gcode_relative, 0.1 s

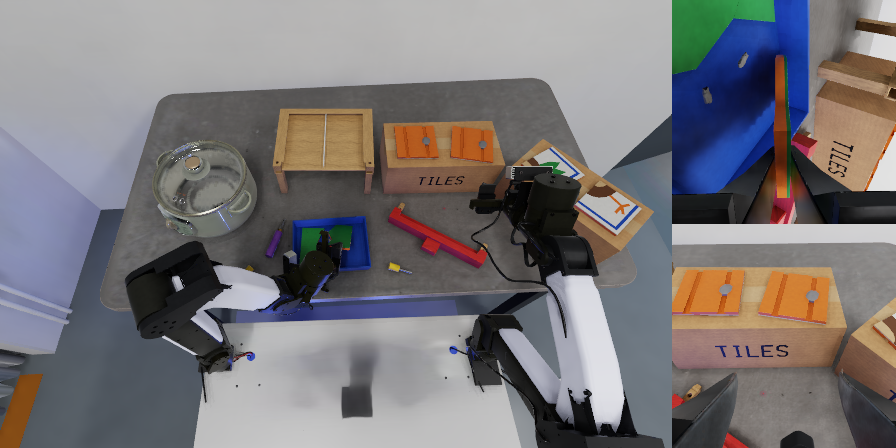R 277 -316 260, 85 -4 -53, -5 -100 0, 61. L 245 18 64, 74 -46 -50, 52 -7 85, 8. Camera -117 22 862, 47 0 -88, -3 -100 -2

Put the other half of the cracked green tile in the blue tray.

T1 G91 G1 X10.0 Y-12.2 Z-6.9 A-0.4 B3.8 C-1.7 S63.1
T2 G91 G1 X-1.1 Y0.5 Z-0.3 A0.2 B0.2 C0.0 S44.0
